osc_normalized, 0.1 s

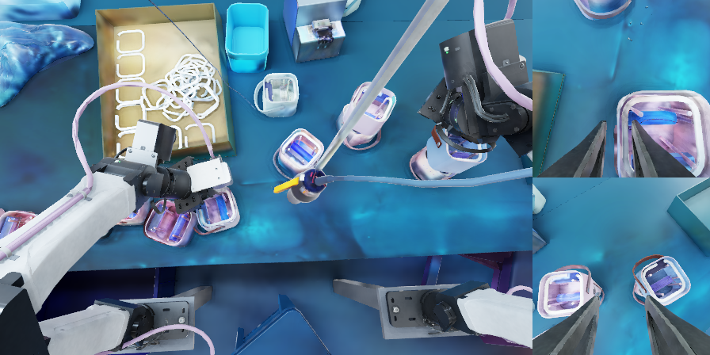R 358 -292 242, 49 -40 -77, -60 -80 3, 44. L 269 160 66, 11 -53 -84, -97 -24 3, 24. Camera 105 60 691, 29 -3 -96, -4 -100 2

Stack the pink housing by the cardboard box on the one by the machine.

[0.000, 0.000, 0.000, 0.000, 0.000, 0.000, 0.00, -0.004, -0.007, -0.002, -0.003, 0.001, -0.006, 0.54]
